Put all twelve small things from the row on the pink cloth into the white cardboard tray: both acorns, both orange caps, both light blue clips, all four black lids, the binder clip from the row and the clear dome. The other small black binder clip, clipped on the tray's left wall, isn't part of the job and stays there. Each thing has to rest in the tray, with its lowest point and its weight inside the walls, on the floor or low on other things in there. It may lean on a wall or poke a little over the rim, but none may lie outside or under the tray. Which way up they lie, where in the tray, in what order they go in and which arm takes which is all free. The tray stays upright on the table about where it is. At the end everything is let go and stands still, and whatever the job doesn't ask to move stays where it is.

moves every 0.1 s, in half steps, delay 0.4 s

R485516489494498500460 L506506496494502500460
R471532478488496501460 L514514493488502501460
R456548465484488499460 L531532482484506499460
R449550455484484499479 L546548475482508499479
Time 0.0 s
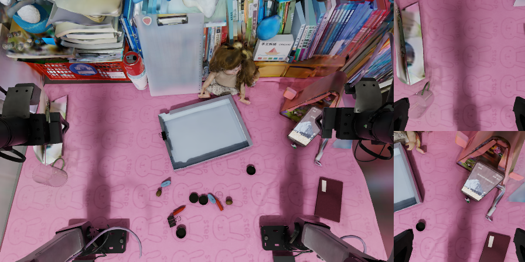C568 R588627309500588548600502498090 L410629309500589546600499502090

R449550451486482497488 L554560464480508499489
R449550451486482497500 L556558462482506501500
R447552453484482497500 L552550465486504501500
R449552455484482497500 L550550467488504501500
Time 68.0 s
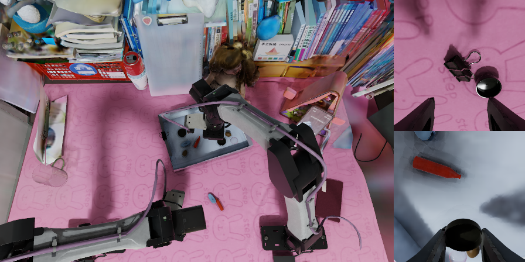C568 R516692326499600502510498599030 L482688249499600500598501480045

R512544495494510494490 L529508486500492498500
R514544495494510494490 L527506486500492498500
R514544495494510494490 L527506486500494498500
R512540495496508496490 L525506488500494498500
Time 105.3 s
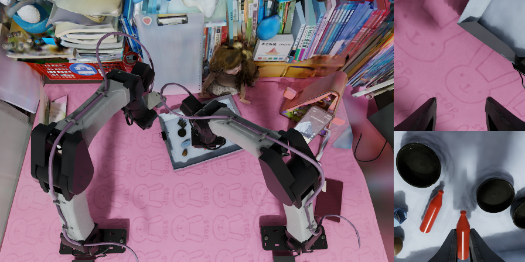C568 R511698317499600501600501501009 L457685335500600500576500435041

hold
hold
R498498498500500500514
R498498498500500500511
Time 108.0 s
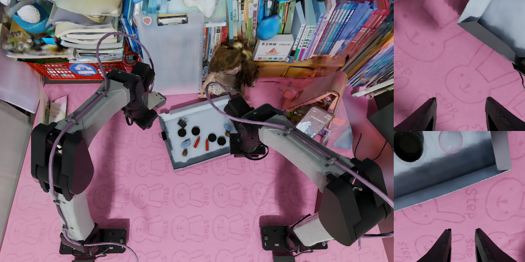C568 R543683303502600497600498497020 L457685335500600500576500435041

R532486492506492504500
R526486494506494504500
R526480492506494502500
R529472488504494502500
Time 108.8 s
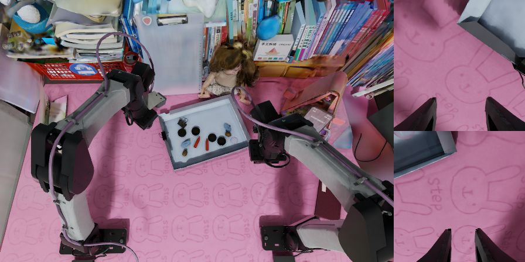C568 R555681299500600499600500498020 L457685335500600500576500435041

R505492492
R505492492
R504492494
R504494496
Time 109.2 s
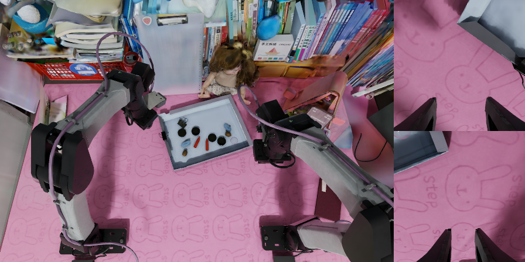C568 R556680299500600500600500498020 L457685335500600500576500435041

R502498500
hold
hold
hold
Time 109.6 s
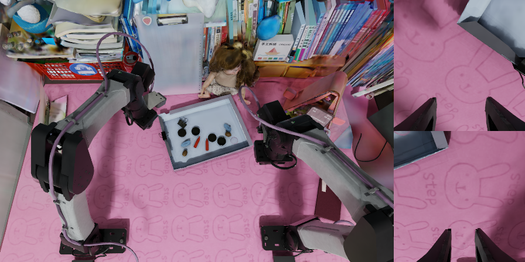C568 R557679298500600500600500500020 L457685335500600500576500435041

hold
hold
hold
hold
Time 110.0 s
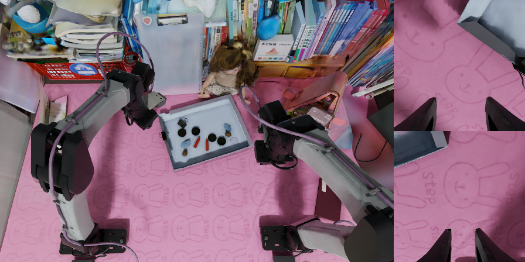C568 R557679298500600500600500500020 L457685335500600500576500435041

hold
hold
hold
hold
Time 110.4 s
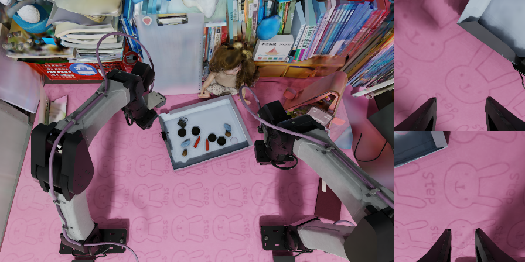C568 R557679298500600500600500500020 L457685335500600500576500435041

hold
hold
hold
hold
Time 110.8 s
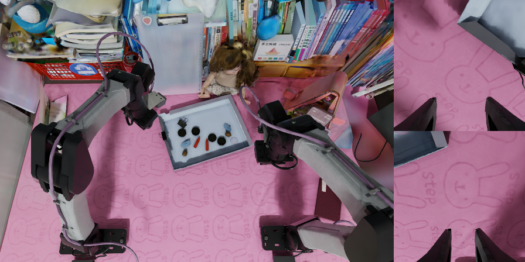C568 R557679298500600500600500500020 L457685335500600500576500435041

done
